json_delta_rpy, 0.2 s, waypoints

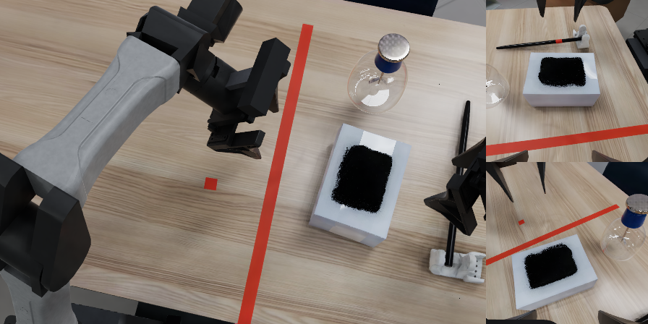R 328 -250 148, 31 72 -62, 89 -45 -8, 74. L 358 16 140, -12 -77 -63, -99 15 1, 74. Camera 73 -13 910, 29 6 -96, 20 -98 0

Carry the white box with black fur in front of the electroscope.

{"right": {"position": {"x": -12.6, "y": -24.4, "z": -11.2}, "rotation": {"roll": -5.3, "pitch": 3.0, "yaw": -1.6}, "grip": 1.00}, "left": {"position": {"x": 13.3, "y": 21.7, "z": -12.6}, "rotation": {"roll": 6.8, "pitch": -2.0, "yaw": 2.4}}}
